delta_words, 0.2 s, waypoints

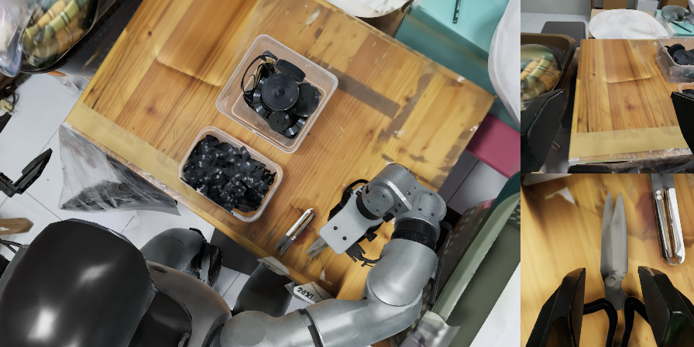R 61 868 -37, -37 84 -39, -65 7 76, 37. L -419 709 106, 62 25 75, 77 -4 -63, 82. Camera 905, -9 99 7, 100 9 0

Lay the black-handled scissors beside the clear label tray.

R right 1 down 2 tipaway 0 open 1
